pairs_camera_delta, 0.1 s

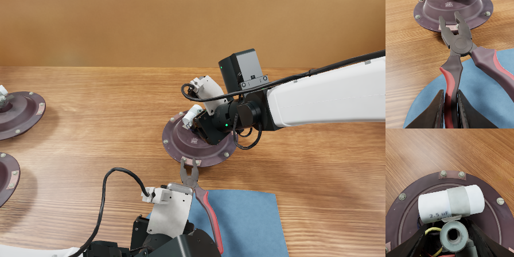R 18 -9 606, -49 13 86, 68 -55 48, 39. L -32 159 485, 15 -23 96, 97 20 -10, 15. Camera 531, -1 -67 -74

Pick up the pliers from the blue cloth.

R: position x=+0 y=+0 z=+0 rotation rx=+0.0 ry=-0.1 rz=-0.1 grip=-8 | L: position x=-9 y=+3 z=+20 rotation rx=-0.5 ry=-1.4 rz=+2.6 grip=-15
